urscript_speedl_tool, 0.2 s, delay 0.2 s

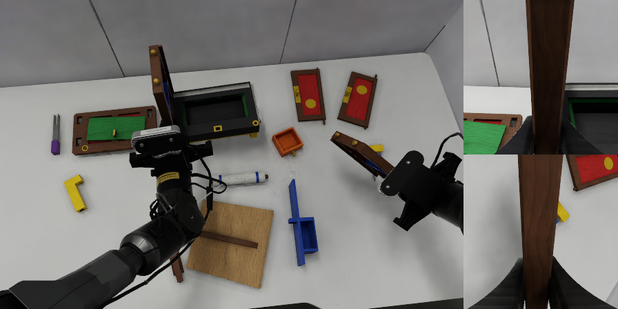R 320 616 194, -5 86 51, 58 -39 72, 16. L -114 595 296, -17 33 93, 99 1 17, 16. Camera 760, 0 93 37, 100 -1 0

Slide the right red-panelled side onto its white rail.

speedl(in_tool([0.122, -0.017, 0.009, -0.21, 0.46, 0.32]), a=5) # right
rq_move(255) # right
speedl(in_tool([-0.001, 0.002, -0.001, 0.00, 0.00, 0.00]), a=5) # left
rq_move(255) # left
